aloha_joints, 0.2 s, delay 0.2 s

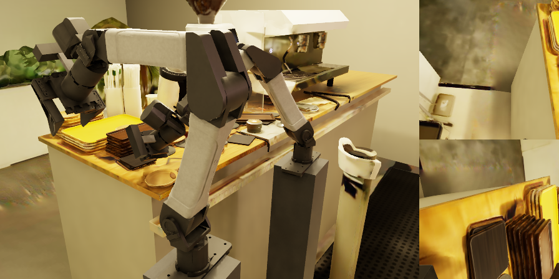R joints 54 123 83 -9 38 -40, 390 20 58, 81 6 -59, 58 -22 78, 39. L joints 1 72 72 -40 1 1, 341 311 233, 77 0 -64, 0 -100 0, 74. Camera -338 736 481, 53 -77 -36, -82 -57 0
[0.020, 1.252, 1.258, -0.699, 0.016, 0.012, 1.00, 0.947, 2.145, 1.457, -0.155, 0.671, -0.698, 0.53]

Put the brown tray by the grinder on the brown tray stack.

[0.020, 1.252, 1.258, -0.699, 0.016, 0.012, 1.00, 0.934, 1.944, 1.222, -0.157, 0.682, -0.617, 0.53]
